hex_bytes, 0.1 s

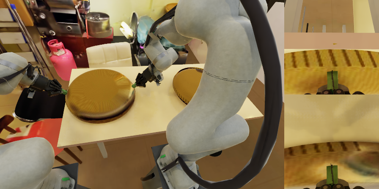R 21 664 615, -63 76 -16, 22 -2 -98, 0. L -404 666 518, 64 75 14, -24 3 97, 0. Camera 713, 9 77 63, 99 -11 0

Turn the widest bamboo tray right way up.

800800800800800800FF7800800800800800800FF3
